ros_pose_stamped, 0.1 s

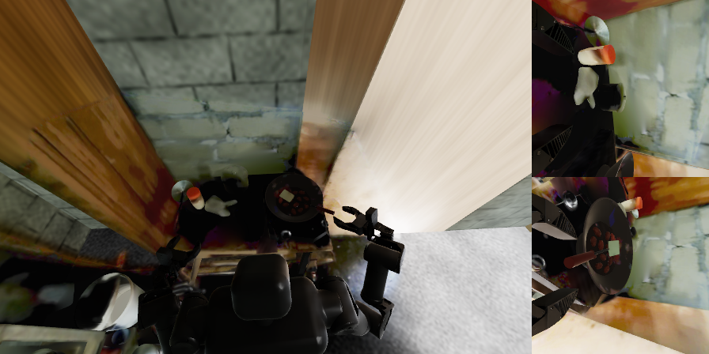R 399 -396 254, 75 56 -36, 60 -80 0, 72. L 368 324 236, 92 -29 -27, -30 -95 0, 94. Camera -65 -17 1179, 62 -4 -78, -10 -99 -3
right_pose: {position: {x: 0.3992, y: -0.3959, z: 0.2538}, orientation: {x: -0.782, y: -0.260, z: -0.537, w: 0.180}}
right_gripper: {position: 0.0716}
left_pose: {position: {x: 0.3677, y: 0.3239, z: 0.2363}, orientation: {x: 0.789, y: -0.121, z: 0.595, w: 0.094}}
left_gripper: {position: 0.0944}

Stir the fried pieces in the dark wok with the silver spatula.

right_pose: {position: {x: 0.4064, y: -0.3878, z: 0.2572}, orientation: {x: -0.780, y: -0.283, z: -0.524, w: 0.191}}
right_gripper: {position: 0.0628}
